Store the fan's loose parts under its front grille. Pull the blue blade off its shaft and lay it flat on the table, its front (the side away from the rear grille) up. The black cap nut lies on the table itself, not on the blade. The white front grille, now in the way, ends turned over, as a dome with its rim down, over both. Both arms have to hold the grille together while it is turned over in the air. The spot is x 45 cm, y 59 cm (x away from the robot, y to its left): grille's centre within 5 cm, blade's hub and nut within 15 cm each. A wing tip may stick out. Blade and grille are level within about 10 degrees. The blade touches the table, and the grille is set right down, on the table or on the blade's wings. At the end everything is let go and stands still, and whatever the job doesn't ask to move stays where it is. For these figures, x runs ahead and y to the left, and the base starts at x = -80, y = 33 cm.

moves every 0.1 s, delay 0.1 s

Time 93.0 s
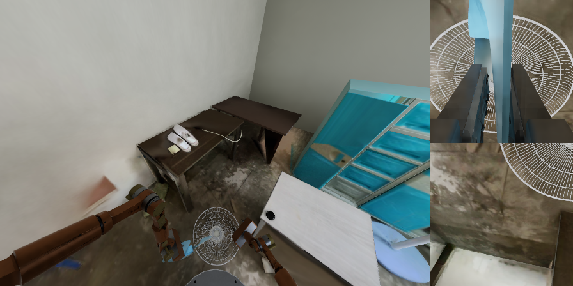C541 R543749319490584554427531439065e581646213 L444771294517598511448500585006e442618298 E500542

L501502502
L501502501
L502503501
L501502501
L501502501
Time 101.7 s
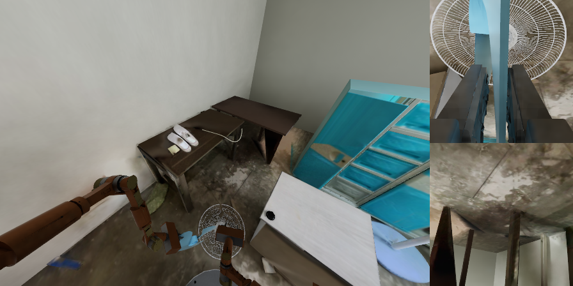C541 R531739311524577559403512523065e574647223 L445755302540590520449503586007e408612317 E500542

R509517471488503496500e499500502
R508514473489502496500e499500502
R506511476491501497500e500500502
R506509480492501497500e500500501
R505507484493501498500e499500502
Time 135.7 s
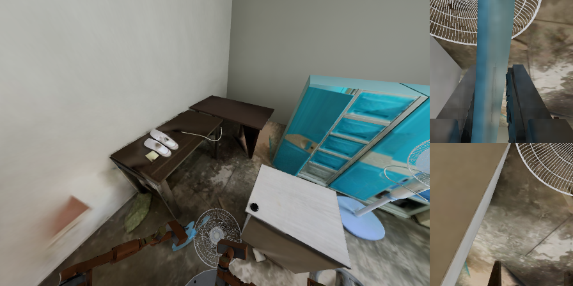C539 R535744296533586538406526523065e573644227 L448770324548577542428508569007e383646254 E500542

L496484495500501495494
L493484496500502495494
L494483497501502495494
L496483496501501496494
L497482497500501496494
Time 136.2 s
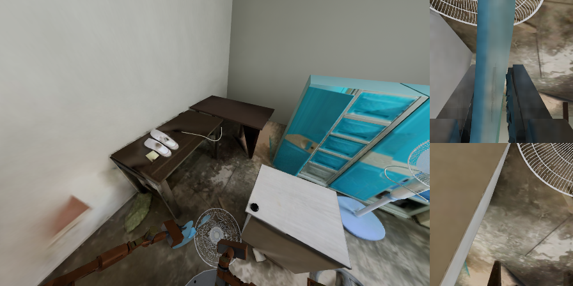C539 R535744296533586538406526523065e573644227 L445760322556571542432511572007e373645246 E500542

L498482497500502496494
L498482498501502497494
L499483498500502497494
L500488498500501497494
L499492499
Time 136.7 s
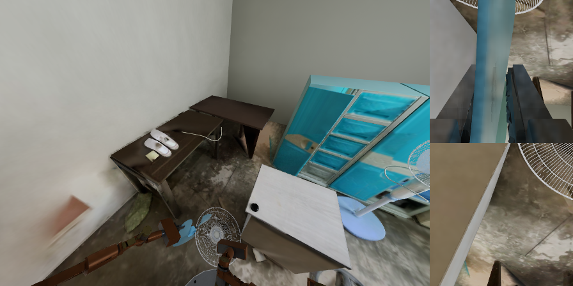C539 R535744296533586538406526523065e573644227 L444751322562567541435513575007e365643244 E500542

L500496498e494498502
hold
hold
hold
hold
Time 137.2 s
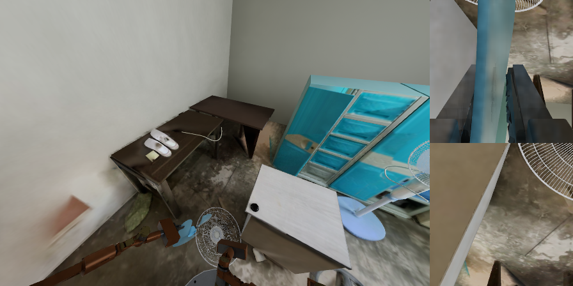C539 R535744296533586538406526523065e573644227 L444751321562567541435514575007e361641246 E500542

L503495500499500499494
L505491500
L507484501499502499494
L510478500
L509476502499502499494
L510476503
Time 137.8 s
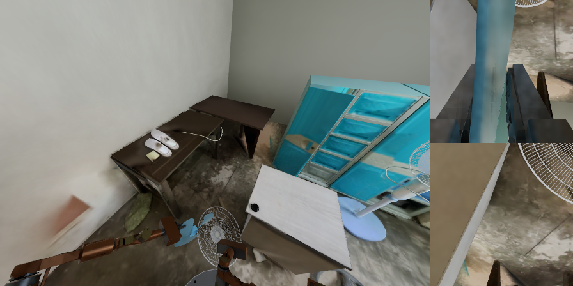C539 R536744296533586538406526524065e573644227 L450741319565566537438518576007e352634262 E500542

L510476507
L511475508501502500494
L512476507
L513477507500501501494
L514477507
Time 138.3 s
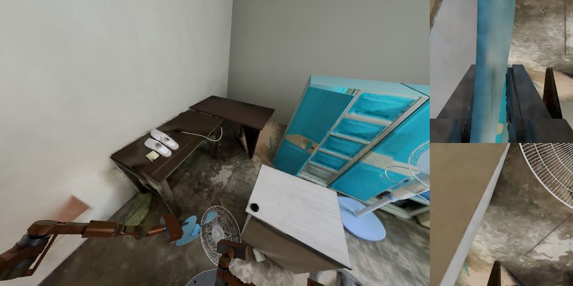C539 R535744296533586538406526523065e573644227 L456729321565567536439518577007e349623285 E500542

L515477508500502501494
L515479508
L516479509500501501494
L517479507
L518479508499501501494
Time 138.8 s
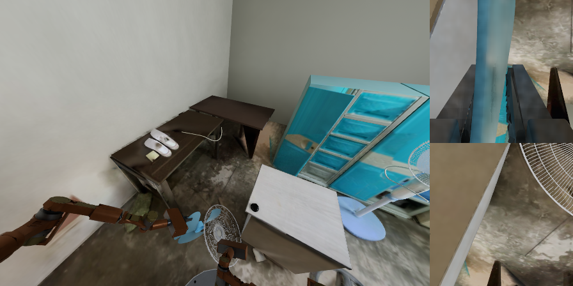C539 R535744296534586538406526523065e573644227 L464718324565568534440519577007e353614301 E500542

L518481507e521477536
L518481507500502501494e524476536
L514484508
L509490506
L504496503e509492511
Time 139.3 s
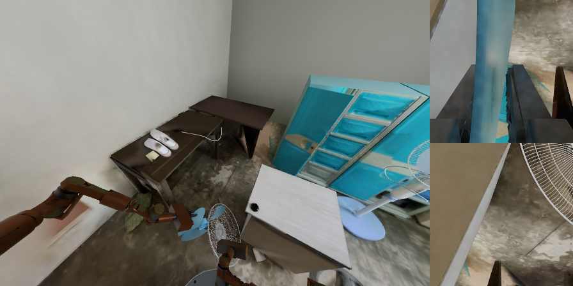C539 R536744296534586538406526523065e573644227 L471710327564570531441519578007e361605314 E500542

L501499501e507494508
L501499502
hold
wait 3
L503497501
L506494502499501501494
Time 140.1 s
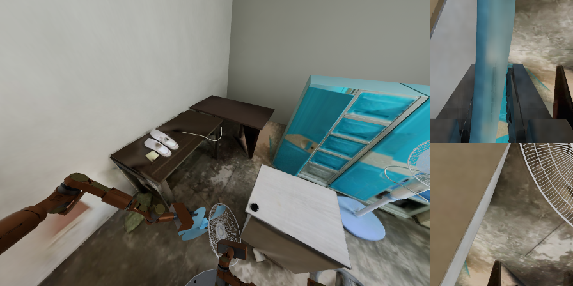C539 R535744296534586538406526523065e573644227 L472710327564570532441519578007e365602318 E500542

L512489504e520481521
L516484506499501500494e525477524
L519483507
L519484508499501500494
L518485507498501499494e526477519
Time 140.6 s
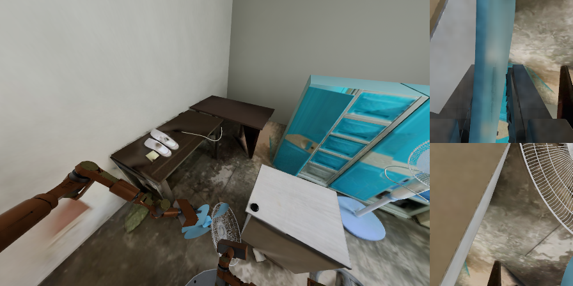C539 R535744296534586538406526523065e573644227 L480703330564571529442521579007e374594327 E500542

L519485507498501499494e529474520
L520485508498501500494
L520485508498501499494
L520486507498501499494
L520487507498500499494e531477512
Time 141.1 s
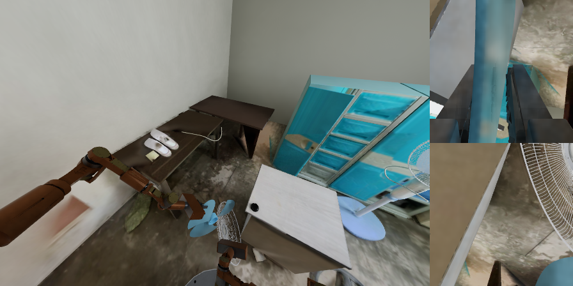C539 R535744296534586538406526523065e573644227 L490695333566571525443526578007e388582334 E500542

L521487507
L521487507499501499494
L521489507497500498494
L521490508
L515493505e524485503
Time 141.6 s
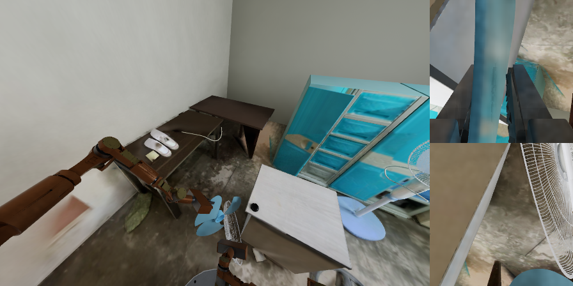C539 R535744296534586538406526523065e573644227 L501689337567571522443530577007e400574338 E500542

L510495503499501500494
L505498502
hold
hold
hold
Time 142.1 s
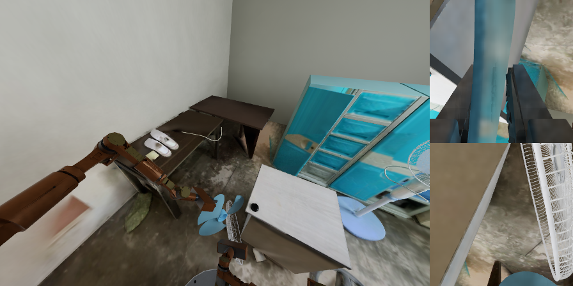C539 R536744296534586538406526523065e573644228 L503688337567571520444531577007e406570338 E500542

R499502502499498500500 L502500500
R499504504498496500500 L505500500
R498507508498494500500 L509499501
R497509511498492501500 L512500501e525491499
R497509513498491501500e509504514 L510500500e525490499
R497510512498490500500e508504515 L508499500
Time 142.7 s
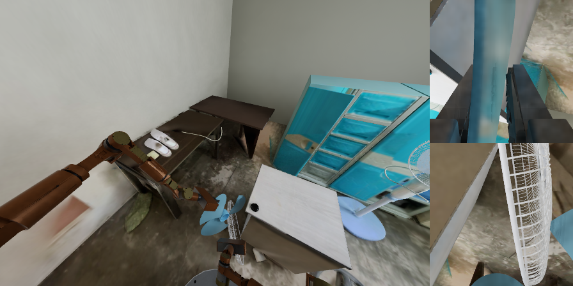C539 R533747300528588538404525512065e573645230 L507688338568571520444531577007e411568338 E500542

R497509513498490500500 L503500500
R497509512497491501500 L501500501
R498506509498494501500
R499504506499497500500 Le506497500
R500502502 Le506497500
